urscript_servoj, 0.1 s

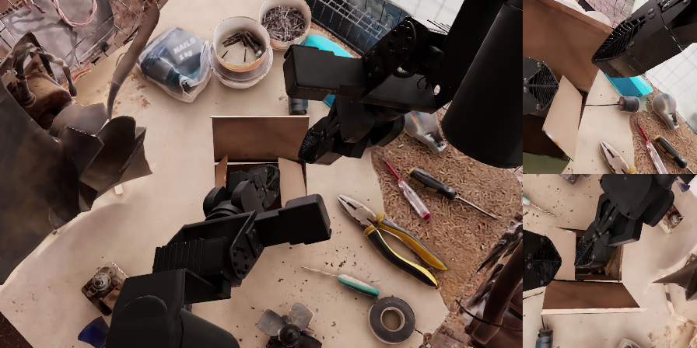R joints -69 -43 63 -121 -27 75 56, 432 -56 200, 3 41 -91, 100 -8 0, 0. L joints -27 33 -64 -136 -33 73 -38, 430 -2 134, 61 -42 -67, -78 -21 -58, 0. Camera 168 54 831, 36 -6 -93, -16 -99 0
servoj([-1.1975, -0.7534, 1.1029, -2.1164, -0.4677, 1.3167, 0.9796]) # right
rq_move(255) # right
servoj([-0.4757, 0.5798, -1.1088, -2.3778, -0.5839, 1.2657, -0.6578]) # left
rq_move(255) # left

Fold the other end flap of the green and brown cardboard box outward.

servoj([-0.4959, 0.5607, -1.1316, -2.3796, -0.5955, 1.2937, -0.6678]) # left
